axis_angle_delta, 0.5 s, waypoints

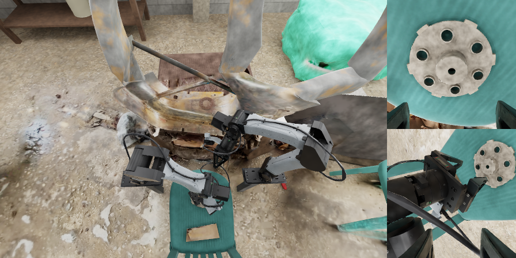R 28 -55 656, -62 41 -67, 54 -39 -74, 41. L -76 10 495, 0 1 -100, -54 84 1, 74. Camera -166 47 1362, 46 0 -89, -2 -100 -1

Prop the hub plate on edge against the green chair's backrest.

right position: 0.0 0.0 0.0; rotation: 0.51 0.84 0.18 0.1; gripper: 4.0
left position: 0.1 0.1 -7.3; rotation: 0.72 -0.21 0.66 0.9; gripper: 7.2
